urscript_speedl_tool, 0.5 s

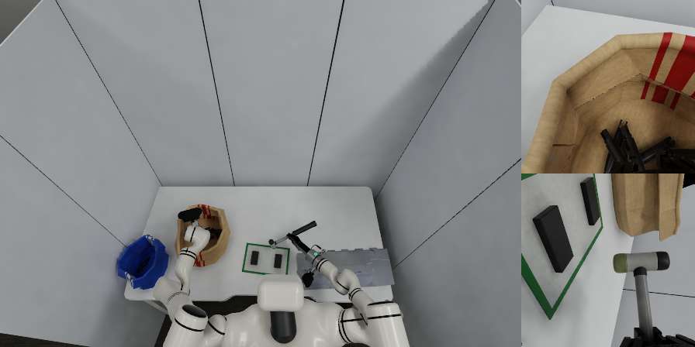R 96 1354 526, -59 35 72, -29 -93 22, 13. L -313 1378 562, -15 90 40, 96 3 29, 26. Camera 1459, -2 84 54, 100 3 0

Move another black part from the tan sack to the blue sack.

speedl(in_tool([0.000, 0.000, 0.000, 0.00, 0.00, 0.00]), a=5) # right
rq_move(255) # right
speedl(in_tool([0.004, -0.015, 0.004, 0.03, 0.01, -0.50]), a=5) # left
rq_move(148) # left
